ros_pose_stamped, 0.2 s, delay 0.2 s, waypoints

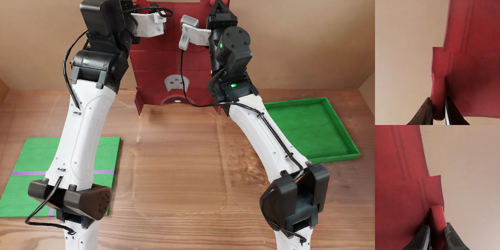R 629 -75 470, 95 3 30, -30 -2 95, 11. L 617 151 480, 100 2 -6, -6 0 -100, 11. Camera 62 5 783, 55 0 -83, -1 -100 0
right_pose: {position: {x: 0.6287, y: -0.0746, z: 0.4700}, orientation: {x: 0.414, y: 0.424, z: 0.581, w: 0.558}}
right_gripper: {position: 0.0107}
left_pose: {position: {x: 0.6173, y: 0.1509, z: 0.4798}, orientation: {x: -0.519, y: 0.511, z: -0.481, w: 0.488}}
left_gripper: {position: 0.0108}

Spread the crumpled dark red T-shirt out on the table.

right_pose: {position: {x: 0.6276, y: -0.0748, z: 0.4719}, orientation: {x: 0.412, y: 0.423, z: 0.581, w: 0.561}}
right_gripper: {position: 0.0000}
left_pose: {position: {x: 0.6173, y: 0.1509, z: 0.4798}, orientation: {x: -0.517, y: 0.510, z: -0.482, w: 0.490}}
left_gripper: {position: 0.0000}
